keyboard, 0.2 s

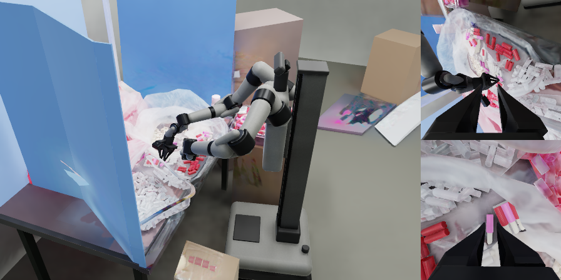R -255 1207 1585, -29 90 -31, -83 -7 56, 22. L -105 1068 1463, -10 66 75, -9 74 -66, 30. Camera 1246, 0 56 83, 100 0 0

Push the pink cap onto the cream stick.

R> d1 f4
